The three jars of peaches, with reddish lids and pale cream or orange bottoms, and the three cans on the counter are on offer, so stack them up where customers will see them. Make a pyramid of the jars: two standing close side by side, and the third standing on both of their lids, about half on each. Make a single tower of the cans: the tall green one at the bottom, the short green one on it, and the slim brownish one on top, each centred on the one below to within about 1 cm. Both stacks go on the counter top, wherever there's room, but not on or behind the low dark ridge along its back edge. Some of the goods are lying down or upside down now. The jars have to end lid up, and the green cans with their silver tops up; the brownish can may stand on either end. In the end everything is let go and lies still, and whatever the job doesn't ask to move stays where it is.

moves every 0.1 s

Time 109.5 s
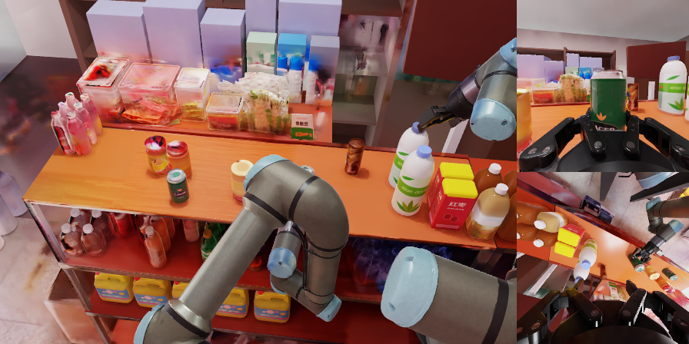C544 R611672467483589543405496470088 L539751493528500596596500472063

L501502500
L500502500
L500503500
L501504500
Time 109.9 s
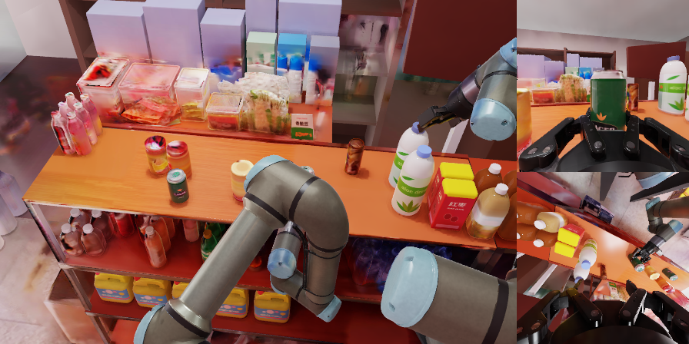C544 R611672467483589543405496470088 L539752493528500596596500472063

L501504500
L501505500
L500500500500500500490
hold
L500499500
hold
L500499500500500500525
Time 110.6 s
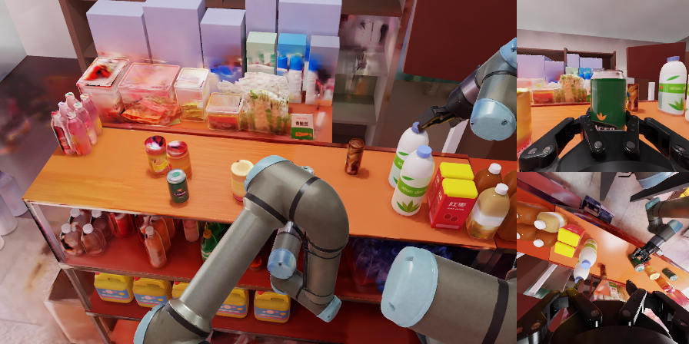C544 R611672467483589543405496470088 L539752493528499596596500472063

L500499500500500500525
L500499500500500500525
L500500500500500500518
L498493490500500500506
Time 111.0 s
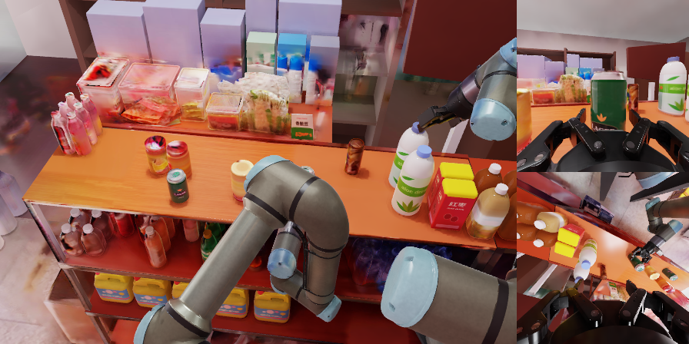C544 R611672467483589543405496470088 L539751493528499596596500472088

L495485480
L490471464
L487463456
L487462454
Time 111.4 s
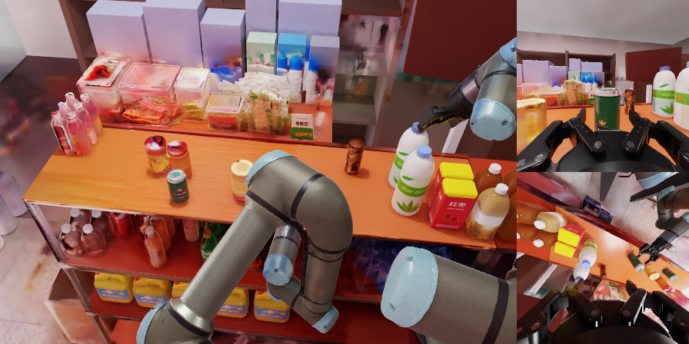C544 R611672467483589543405496470088 L535741481528499596596500472088

L489466459
L494480476
L498491490
hold
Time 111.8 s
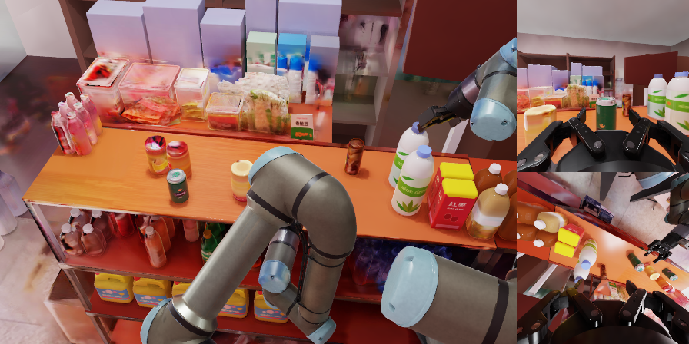C544 R611672467483589543405496470088 L533734473528499596596500472088

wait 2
L476510513502493500500
L420533537506478500500
L364557549509463499500
L394546533506472500500
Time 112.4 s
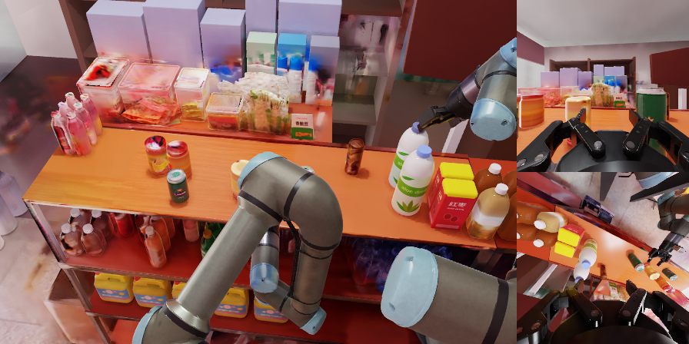C544 R611672467483589543405496470088 L503746484500492600600500500088

L424534513504481500500
L472513503501493500500
L478510502501494500500
hold
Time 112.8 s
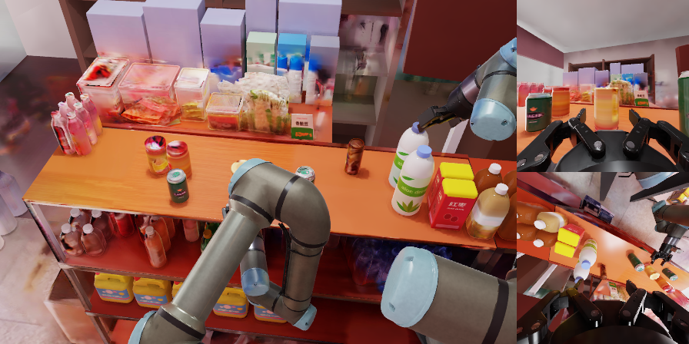C544 R611672467483589543405496470088 L490753486488490599599500512088

hold
hold
hold
L500499514
L498498544
